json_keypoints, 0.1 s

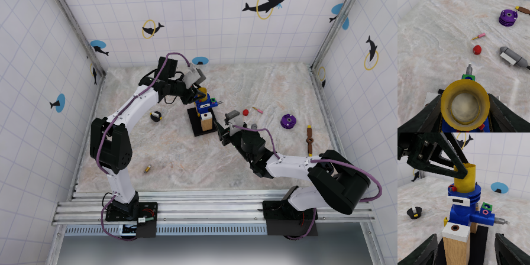R 304 -53 191, 85 52 -9, 52 -85 0, 51. L 421 25 218, 31 -75 -59, -92 -39 1, 39. Camera -174 2 945, 49 4 -87, 0 -100 -4
{"right": {"points": [202.3, -115.2, 201.8, 286.0, -23.0, 190.4, 322.7, -83.4, 190.6]}, "left": {"points": [384.3, 115.2, 288.3, 394.2, 13.8, 218.5, 448.3, 36.7, 217.6]}}

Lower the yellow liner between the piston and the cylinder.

{"right": {"points": [202.2, -115.2, 201.8, 286.1, -23.2, 190.5, 322.6, -83.3, 190.7]}, "left": {"points": [393.9, 117.7, 290.2, 398.5, 18.4, 218.8, 444.2, 33.0, 217.5]}}
